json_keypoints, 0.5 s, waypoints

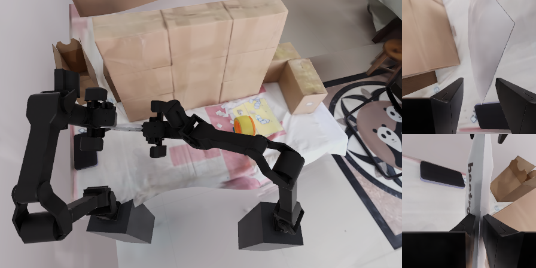R 250 203 183, 23 88 -41, 84 3 54, 4. L 234 306 231, 41 -17 -89, -91 -3 -41, 33. Camera -140 -7 845, 50 1 -87, 6 -100 2
{"right": {"points": [222.7, 97.5, 232.7, 240.2, 202.9, 176.8, 260.4, 203.7, 189.8]}, "left": {"points": [184.7, 327.0, 338.6, 210.1, 305.8, 220.2, 258.5, 307.2, 242.3]}}

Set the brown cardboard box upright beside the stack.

{"right": {"points": [270.7, -6.9, 309.3, 310.5, 84.5, 241.6, 328.6, 79.6, 248.6]}, "left": {"points": [284.5, 400.9, 347.9, 313.8, 397.0, 226.4, 373.9, 409.6, 260.9]}}
